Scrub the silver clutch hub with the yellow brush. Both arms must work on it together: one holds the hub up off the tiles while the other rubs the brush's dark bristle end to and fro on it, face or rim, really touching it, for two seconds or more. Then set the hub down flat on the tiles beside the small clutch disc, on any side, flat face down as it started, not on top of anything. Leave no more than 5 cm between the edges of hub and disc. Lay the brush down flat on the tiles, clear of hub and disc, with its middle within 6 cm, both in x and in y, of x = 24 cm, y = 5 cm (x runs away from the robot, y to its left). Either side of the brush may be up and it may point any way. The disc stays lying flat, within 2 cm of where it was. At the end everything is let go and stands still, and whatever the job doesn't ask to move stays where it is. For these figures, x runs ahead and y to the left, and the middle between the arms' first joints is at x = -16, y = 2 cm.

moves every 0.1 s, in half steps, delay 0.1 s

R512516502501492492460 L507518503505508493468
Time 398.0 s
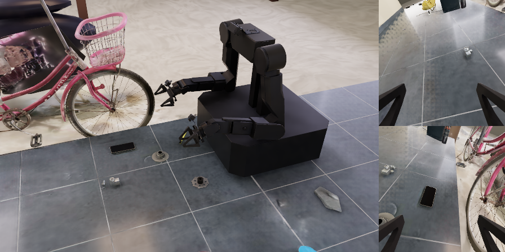C535 R452758687413538469457472586099e556750749 L490755581412535468478530593099e609751601

R522534508501486485460 L512536509509516488468
R530548522507480481466 L523554502509520482481
R542566524509476476486 L532572499512522474500
R543570529512478474500 L536582501511522472500
R541574528512480473500 L535580498508522473500
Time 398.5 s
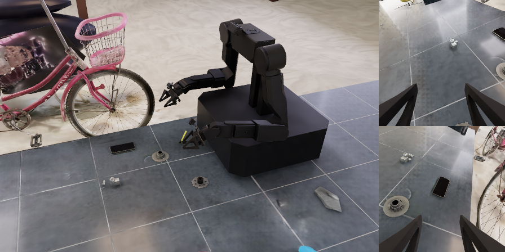C535 R458766688426550455439477575050e555747757 L493763584413547486498525597066e612748594

R542574524512478473500 L537582505509524471500
R546578526514478473500 L537582505507524471500
R545578528516480474500 L533578510507526471500
R548578527516480474500 L529574509506526472500
R530552518511488483500 L511542500504514484500
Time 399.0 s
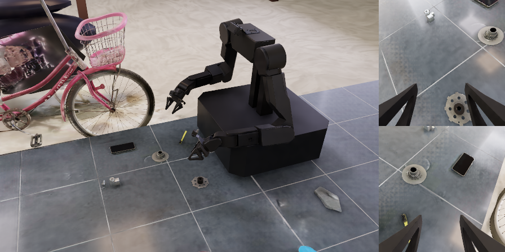C535 R469782691449570449420483558050e551741767 L502782586426567508525517595066e615742583

R526552521513490483500 L510540497501514485500
R537558516514484480500 L517552511503522480500
R526548516512488485500 L515542501502514484500
R517544517511490487500 L515542495502514484500
R526552516515484484500 L519552507501522479500
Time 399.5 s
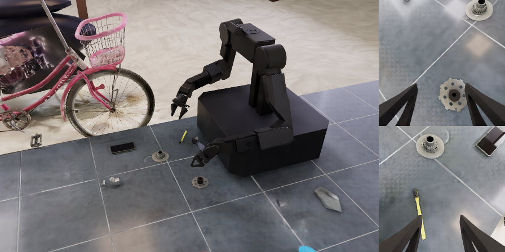C535 R478795695467582453411490544050e548739770 L507794588440577519543511590066e611739576

R520544516514490486500 L513542499499514485500
R519544518513492488500 L514540497499514485500
R521544512513488488500 L519546501498518482500
R524548515516488487500 L515546495497516484500
R509530516509496493500 L508528490497508490500
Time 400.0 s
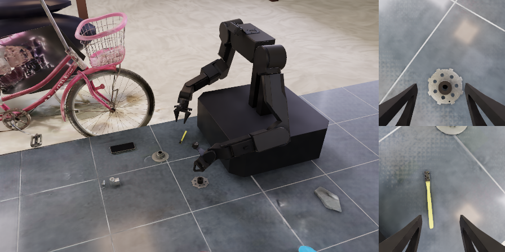C535 R485805697482590460406496533050e544738770 L511803590453584528556504583066e606738573

R505522515508498496500 L511526489493508491500
R508524514510496495500 L510524491493510491500
R510526512509494493500 L509524493495510492500
R505522510506496496500 L506520489494508493500
R501518509507498498500 L506518489494506493500
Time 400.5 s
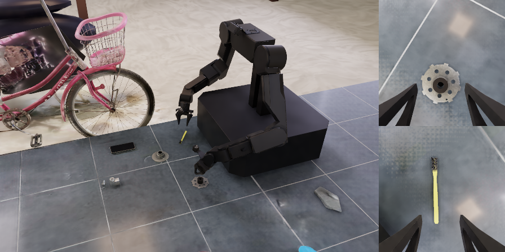C535 R488810698488593465404498527050e542738769 L513809590460587530562501579066e602737571

R505516510506498496500 L506518489496506494500
R504516506506498496500 L505516491496506494500
R502516505506498496500 L505516491494506493500
R503514503 L503514493495506496500
R499510502 L501510492496504499500
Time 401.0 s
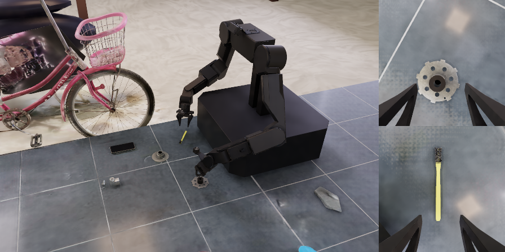C535 R490813700492595470403499524050e540738769 L515812590465589530565500576066e600737571

R499506502 L499506491
R497504501 L499504491
R497504501 L499504491
R497504501 L499504491
R497504501 L498500493
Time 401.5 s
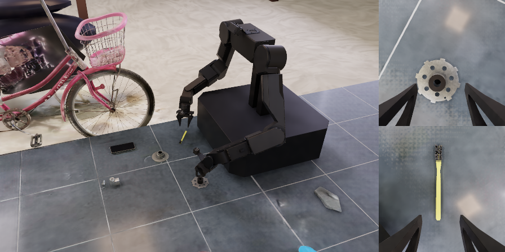C535 R490814701492595470403500524050e540738769 L515813590466589530565500576066e600737570

L500500494
hold
hold
hold
hold
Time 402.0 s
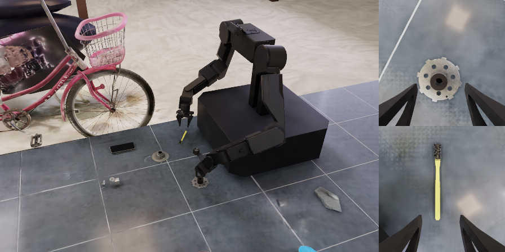C535 R490814701492595470403500524050e539738769 L515813589466589529566500575066e599736570

Re476486512
Re453470523
R503498510e439458531
R498496512e436454527
R504498500e431456519
R509498493e425452512
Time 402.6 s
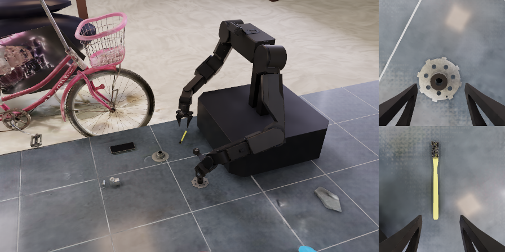C535 R490815701492595470403499524050e530732773 L515813589466589529566500575066e599736570

R504502508e421446511
R500504517e424446508
R503504516
R507504511
R504504506
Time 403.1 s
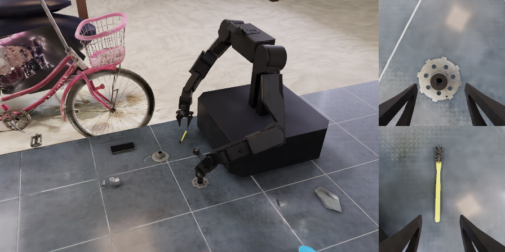C535 R490814700492595470403499523050e518725774 L515813589466589529566500575066e599736570

R501502509
R495500507
R497500503
hold
R504502500
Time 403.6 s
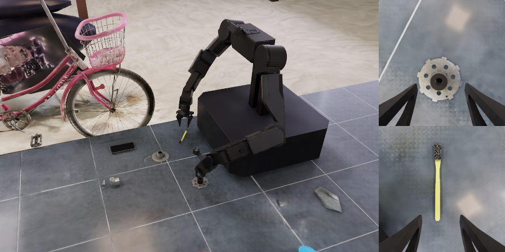C535 R490815700492595470403500524050e516723774 L515813589466589529566500575066e599736570

hold
hold
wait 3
R501514496496500500500 L499516497499502497500
R502530490493500502500 L498532495497504497500
R501544496497502501500 L499540497498502495500
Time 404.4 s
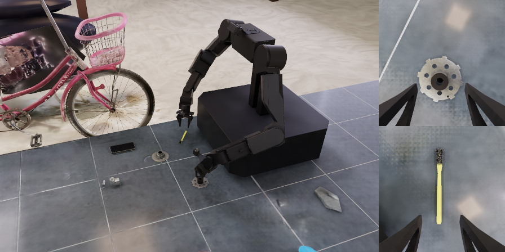C535 R490816700491594466403500525050e516724773 L515815587467590528567502574066e598736570

R505544493497502501500 L499538508
R508538490 L499534515501502496500
R508534496500500500500 L492528522
R507530498 L489520524
R508526496498500499500 L492518522
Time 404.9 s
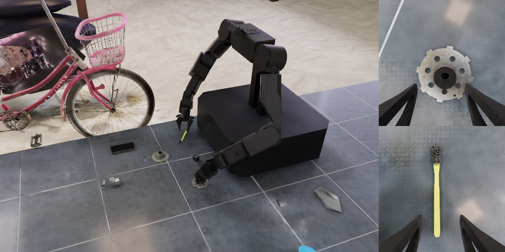C535 R489822698490593464403499526050e517727770 L516822585470592527568501573066e594736569

R508520495 L494514521
R508522496 L493514523
R508522495 L488514526
R508522495 L488514527
R507516494 L490510526
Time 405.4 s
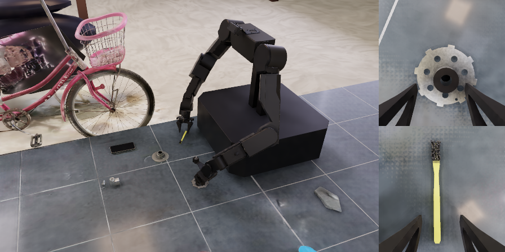C535 R490825698489592462404500526050e517728769 L516825585470592526568501573066e592736570

R504512495 L493506523
R502508494 L492504521
R502506494 L492502522
R505506493 L492502522
R504506495 L492502521
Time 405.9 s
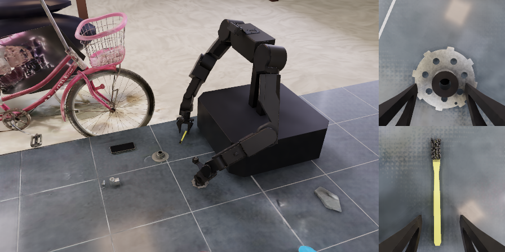C535 R490826698490592463403500526050e517729768 L515826586470591527568501573066e591737571

R504506495 L496500509
R503504499
hold
hold
hold
R502502501500500500460 L499500504500502500460
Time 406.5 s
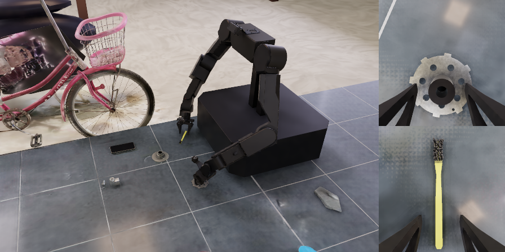C535 R490827697490592463403500526050e517729767 L514826588469591528568500573066e590737571

R500504500500500500460 L499500504500502500460
R502504501500500500464 L499500504498500499460
R503502499500500500484 L497500501498500499468
R501502498500500500492 L499500504500500500469
R503502499501500498492 L497500503502500501469
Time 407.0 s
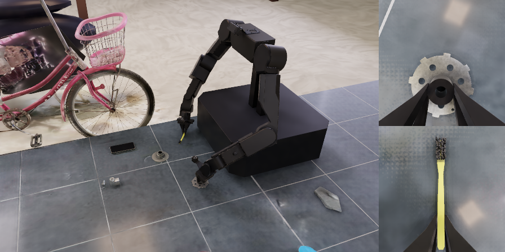C535 R490827697490592463403499526009e517729767 L515826588470591528569500573032e590738571

R502482490496500494492 L492480505508500507469
R501460481489500489492 L485458505515500512490
R490450464485502488492 L470440512521500519490
R473446453485502490492 L456428514524496522490
R466450449485504490492 L457428505522496521490
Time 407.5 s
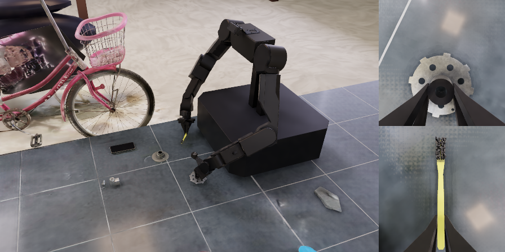C535 R493823692499590457404510525009e516729767 L511820594465586537570498571032e590737571

R472458443485504490492 L452430508520496520490
R479468430485504490492 L445432511518494520490
R481474426485504488492 L434428516520494520490
R482482452490504492492 L445440511515496516490
R477484459491504495492 L440442524516496519490
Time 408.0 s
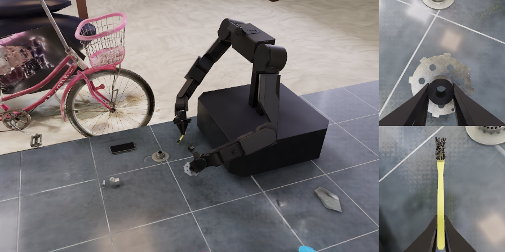C535 R489815677507584447406523524009e512730761 L503810598455576548570496572032e590737571

R480482450491506490492 L437440538523496519490
R477478431489506489492 L428434543525496520490
R481478442488504493492 L439446526517496517490
R480480450490504492492 L443450521517494517490
R482482451492506488492 L445452526522494517490
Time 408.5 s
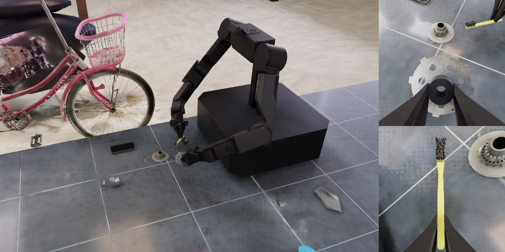C535 R486811664513579440409533524009e508733751 L491800607447563557570496571032e584739574

R476478440489506489492 L437448536523494517490
R483476442488504493492 L444450528518494515490
R486480458492506493492 L454456521516494515490
R489480472493506491492 L461462513518494513490
R486480474493504495492 L463466512517494513490
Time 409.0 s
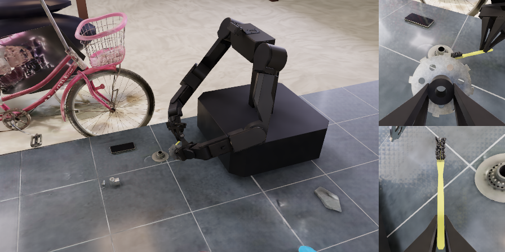C535 R484807652517573434413542525009e506734744 L482795614441551563570493572032e579740578

R489478472493504495492 L464466510513496511490
R491480478493504495492 L471470508510496508490
R491486484495504496492 L474474505508496507490
R490486486495504496492 L478474507510496508490
R489484483495502496492 L477474504510496508490
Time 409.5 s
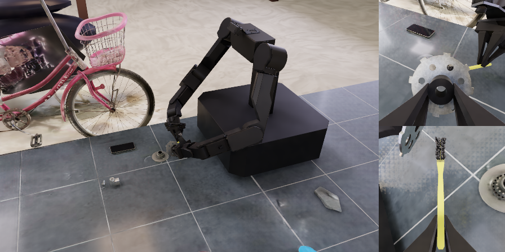C535 R484805648518571431414545525009e506735741 L479793618438545564569492572032e577741579

R490484481495502496492 L475474503509496510490
R489484483 L476474502507498509490
R493488491 L480476501504498506490
R493490495 L485482499
R493490495 L489482500
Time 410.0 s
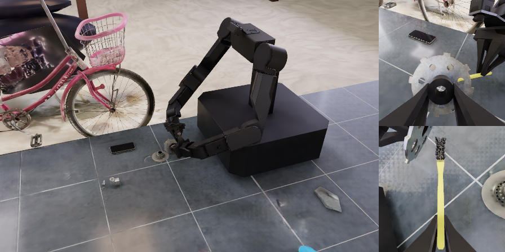C535 R484803645519569430415547524009e505735740 L476791619436541565568492572032e575741580

R493490497 L489480500505500504490
R493490495 L489480500505500504490
R493490497 L488482498502498505490
R494492498 L488484498
R496494499 L492486499
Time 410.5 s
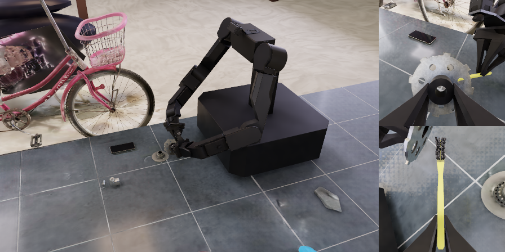C535 R483803645519569430416548524009e505735740 L476791619436540565568492573032e575741580

L494488500
L494490498
L496494499
hold
hold
